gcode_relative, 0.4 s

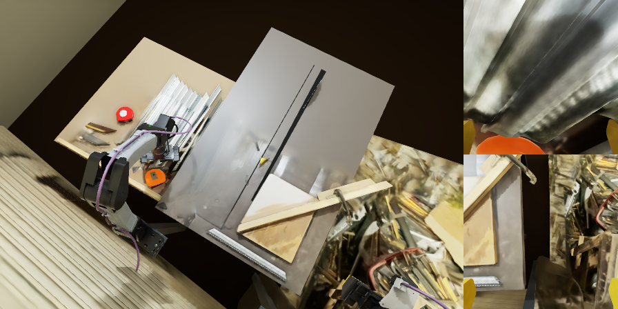R 273 -350 301, 44 0 -90, 3 -100 1, 93. L 272 413 -7, -16 9 -98, 63 -76 -17, 92. Camera 225 40 1017, 21 14 -97, 55 -83 0

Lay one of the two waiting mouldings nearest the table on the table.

T1 G91 G1 X0.0 Y0.0 Z0.0 A0.0 B0.0 C0.0 S93.0
T2 G91 G1 X10.1 Y1.0 Z-0.8 A0.6 B-0.4 C-0.7 S92.8
